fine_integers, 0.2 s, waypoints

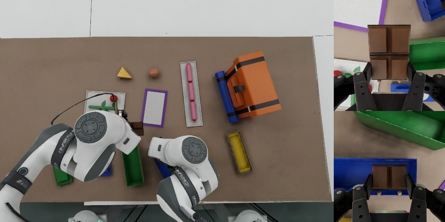R 358 22 71, -16 30 -94, 87 49 1, 58. L 467 158 130, 1 0 -100, -100 -7 -1, 58. Camera 450 -11 870, 12 1 -99, -1 -100 -1
35799,2225,7126,-14221,-24481,-2603,5790,46746,15775,13048,-22894,21442,-74,5786

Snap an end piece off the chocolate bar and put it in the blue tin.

35711,2541,5047,-14220,-24410,-2665,1814,46758,15798,13048,-22952,21396,-30,1789
